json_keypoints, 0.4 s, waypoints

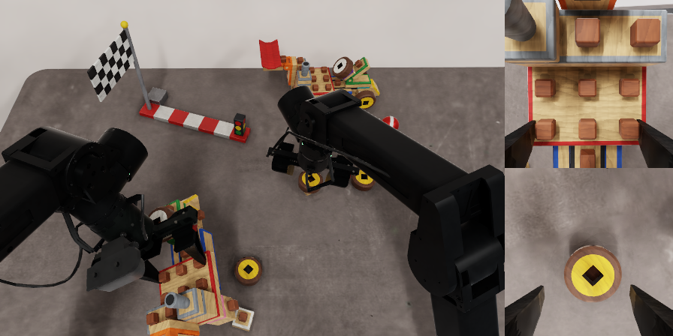R 457 -141 62, 24 -7 -97, -32 -95 -1, 67. L 233 94 167, -21 -51 -83, -12 86 -49, 77. Camera 19 -5 714, 58 -3 -81, -4 -100 0
{"right": {"points": [428.3, -133.3, 178.2, 470.8, -100.1, 62.5, 443.3, -182.7, 61.5]}, "left": {"points": [259.2, 155.4, 267.0, 227.5, 136.3, 142.9, 239.4, 52.5, 191.0]}}

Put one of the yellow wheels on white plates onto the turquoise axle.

{"right": {"points": [430.1, -134.3, 174.4, 473.2, -104.3, 57.9, 444.0, -187.5, 59.0]}, "left": {"points": [257.2, 155.0, 266.8, 224.3, 130.0, 146.6, 234.7, 57.7, 188.2]}}
